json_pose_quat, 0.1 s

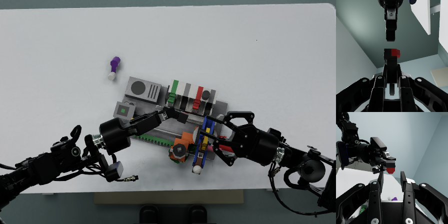R 350 -67 303, 37 92 12, 86 -39 34, 36. L 381 20 313, 36 -93 12, 33 1 -94, 19. Camera 186 27 1243, 21 0 -98, -1 -100 0
{"right": {"position": [0.350, -0.067, 0.303], "rotation": [0.309, -0.476, -0.460, -0.683], "gripper": 0.036}, "left": {"position": [0.381, 0.020, 0.313], "rotation": [0.252, -0.016, 0.663, -0.705], "gripper": 0.019}}

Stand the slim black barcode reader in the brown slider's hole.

{"right": {"position": [0.348, -0.065, 0.302], "rotation": [0.316, -0.480, -0.454, -0.681]}, "left": {"position": [0.381, 0.019, 0.313], "rotation": [0.252, -0.015, 0.662, -0.706], "gripper": 0.000}}
